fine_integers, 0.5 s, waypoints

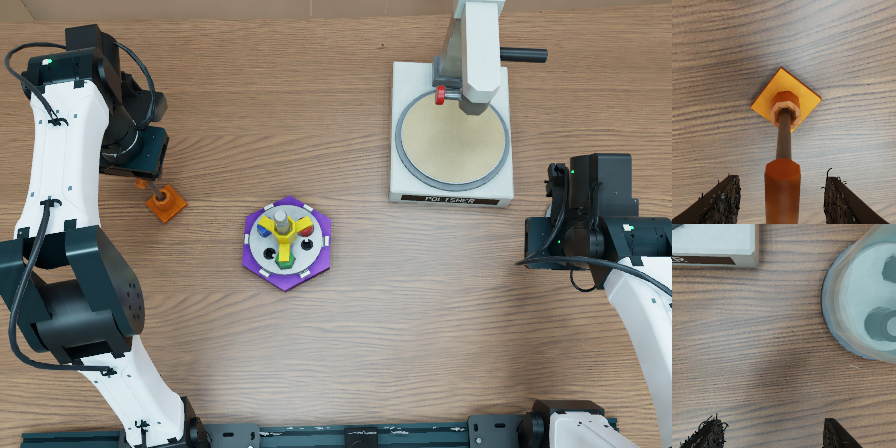R 264 -266 125, 31 -4 -95, -6 -100 2, 42. L 387 314 130, 1 0 -100, -18 -98 0, 37. Camera 26 45 903, 33 -1 -94, -3 -100 1
26357,-26558,12452,30688,-894,4840,4190,38722,31358,12980,31292,-2764,190,3725

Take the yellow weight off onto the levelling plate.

26294,-26564,12373,30690,-901,4816,4168,38695,30359,16980,31287,-2765,52,3818
